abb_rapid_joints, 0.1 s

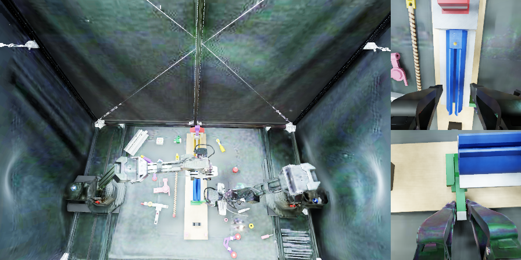R joints 5 8 51 13 -17 -9, -27 -74 35, -2 69 -72, 100 2 -1, 11. L joints 8 33 -30 1 90 -85, 68 -17 125, 1 9 -100, 4 -100 -9, 40. Camera -208 17 1216, 45 -1 -89, 2 -100 2
T_ROB_R: MoveAbsJ [5.0,8.0,51.3,13.4,-16.8,-9.3], vmax, fine, tool0;
T_ROB_R: g_MoveTo 10.8;
T_ROB_L: MoveAbsJ [8.1,33.4,-30.0,1.4,90.3,-85.1], vmax, fine, tool0;
T_ROB_L: g_MoveTo 40.0;

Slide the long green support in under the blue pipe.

T_ROB_R: MoveAbsJ [4.9,8.0,51.4,12.9,-17.5,-8.8], vmax, fine, tool0;
T_ROB_R: g_MoveTo 30.0;
T_ROB_L: g_MoveTo 40.1;
